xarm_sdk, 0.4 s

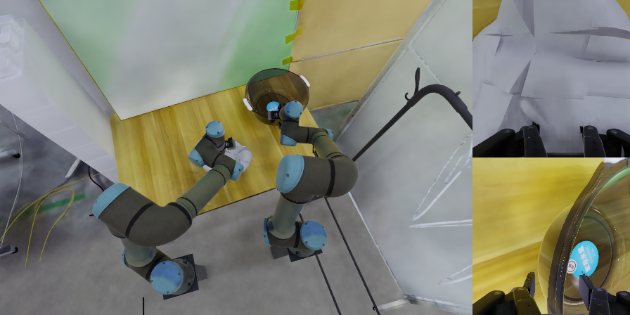R 634 -390 135, 47 -9 -88, 86 -17 47, 55. L 487 -10 98, 0 0 -100, -100 7 0, 40. Camera -48 39 1250, 41 -11 -90, -26 -97 0
right.set_servo_cartesian([634.3, -390.3, 134.6, 151.6, -0.2, 79.2])
right.set_gripper_position(536)
left.set_servo_cartesian([486.7, -10.2, 98.5, -179.8, 0.1, -94.0])
left.set_gripper_position(393)

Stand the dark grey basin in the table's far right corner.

right.set_servo_cartesian([634.1, -390.3, 133.8, 151.8, -0.2, 79.2])
right.set_gripper_position(538)
left.set_servo_cartesian([485.0, -10.1, 71.7, -180.2, 0.3, -94.0])
left.set_gripper_position(663)
